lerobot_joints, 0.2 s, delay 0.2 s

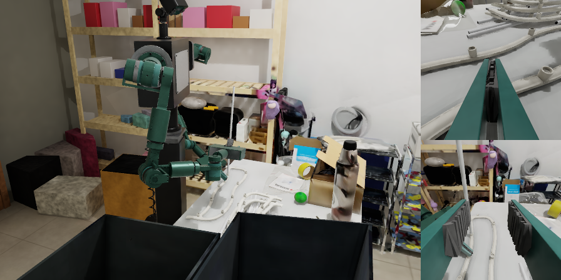R joints -102 78 74 -99 89 47 -87, 315 -32 238, 17 96 -21, 98 -18 -1, 38. L joints 101 115 -76 -48 8 -23 22, 264 52 35, 72 -60 -36, -64 -77 0, 0. Torso joints 13. Base. Head -15 58. Camera 436 -1515 821, -15 93 -34, 99 16 0
{"right_j1.pos": -102.4, "right_j2.pos": 77.7, "right_j3.pos": 74.2, "right_j4.pos": -99.1, "right_j5.pos": 88.5, "right_j6.pos": 46.7, "right_j7.pos": -87.3, "right_grip.pos": 47, "left_j1.pos": 101.2, "left_j2.pos": 114.9, "left_j3.pos": -75.7, "left_j4.pos": -48.4, "left_j5.pos": 8.1, "left_j6.pos": -22.8, "left_j7.pos": 21.7, "left_grip.pos": 0, "t1.pos": 12.8, "forward.pos": 0.0, "left.pos": 0.0, "turn_left.pos": 0.0, "pan.pos": -14.9, "tilt.pos": 58.0}

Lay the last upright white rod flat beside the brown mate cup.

{"right_j1.pos": -103.1, "right_j2.pos": 93.5, "right_j3.pos": 70.8, "right_j4.pos": -84.0, "right_j5.pos": 97.9, "right_j6.pos": 46.5, "right_j7.pos": -110.8, "right_grip.pos": 48, "left_j1.pos": 101.9, "left_j2.pos": 115.3, "left_j3.pos": -76.2, "left_j4.pos": -50.3, "left_j5.pos": 8.4, "left_j6.pos": -19.2, "left_j7.pos": 21.7, "left_grip.pos": 0, "t1.pos": 12.8, "forward.pos": 0.0, "left.pos": 0.0, "turn_left.pos": 0.0, "pan.pos": -14.8, "tilt.pos": 57.9}
